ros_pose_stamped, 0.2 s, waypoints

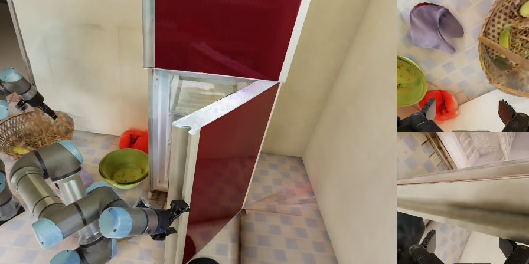R 303 -613 486, 78 -15 -61, 60 -12 79, 88. L 373 372 412, 44 2 -90, -2 100 1, 87. Camera -175 -951 1297, 67 45 -59, 61 -78 11
right_pose: {position: {x: 0.3032, y: -0.6130, z: 0.4864}, orientation: {x: 0.695, y: 0.568, z: 0.281, w: 0.340}}
right_gripper: {position: 0.0875}
left_pose: {position: {x: 0.3725, y: 0.3721, z: 0.4116}, orientation: {x: -0.010, y: 0.974, z: 0.006, w: 0.225}}
left_gripper: {position: 0.0870}

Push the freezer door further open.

right_pose: {position: {x: 0.3026, y: -0.6066, z: 0.4868}, orientation: {x: 0.698, y: 0.564, z: 0.277, w: 0.344}}
right_gripper: {position: 0.0876}
